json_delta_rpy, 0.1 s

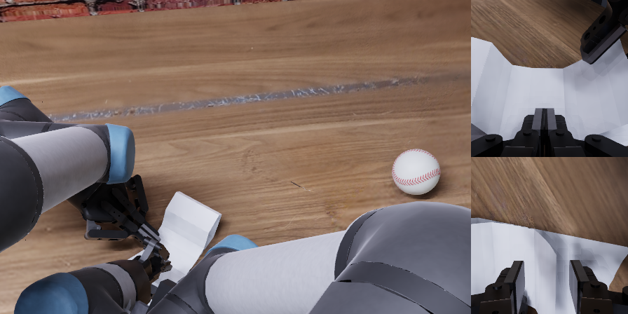R 410 84 43, 47 -33 -82, -63 52 -57, 32. L 492 93 23, -54 -65 -54, -77 64 0, 1. Camera 9 32 888, 57 -9 -81, -16 -99 0

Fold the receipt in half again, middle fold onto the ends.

{"right": {"position": {"x": -2.8, "y": 1.0, "z": 4.3}, "rotation": {"roll": 3.5, "pitch": 1.3, "yaw": 1.0}, "grip": 0.59}, "left": {"position": {"x": -0.2, "y": -0.5, "z": 0.5}, "grip": 0.00}}
